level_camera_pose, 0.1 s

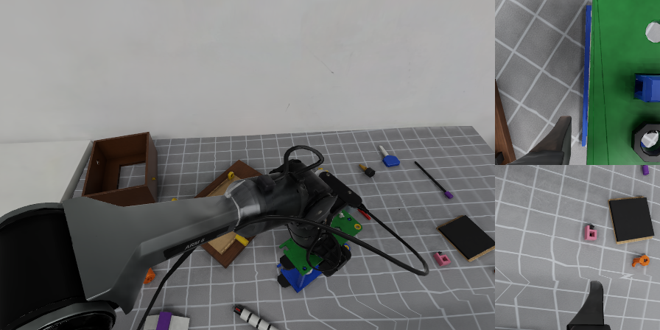R 369 368 143, 15 85 51, 94 -28 19, 60. L 104 485 229, 21 97 14, 57 -1 -82, 86. Camera 597, -2 75 66, 100 3 0
R592592286515585551594472519060 L526621307521597514557499418086

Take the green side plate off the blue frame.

L526622307522597514557499418087
